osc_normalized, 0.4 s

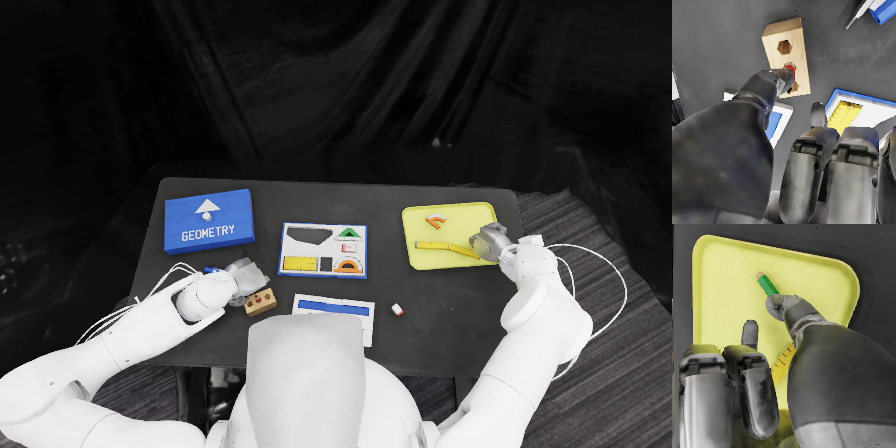R 549 -489 55, 63 -38 -68, -53 -85 -2, 20, tips -43 -82 197, -41 -107 196, -22 -77 99, -3 -78 93, 16 -85 82. L 380 195 116, 13 18 -98, 82 -57 0, 32, tips -49 72 198, -50 113 197, -28 75 100, -8 77 94, 9 86 86. Camera 78 -28 1154, 43 -1 -90, -1 -100 0

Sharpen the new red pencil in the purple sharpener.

[0.000, 0.000, 0.000, 0.000, 0.000, 0.000, 0.52, 0.000, 0.000, 0.000, 0.000, 0.000, 0.000, 0.000, 0.000, 0.000, 0.000, 0.000, 0.000, 0.000, 0.000, 0.000, -0.014, -0.032, 0.013, 0.017, -0.015, -0.018, 0.33, 0.000, 0.000, 0.000, 0.000, 0.000, 0.000, 0.000, 0.000, 0.000, 0.000, 0.000, 0.000, 0.000, 0.000, 0.000]
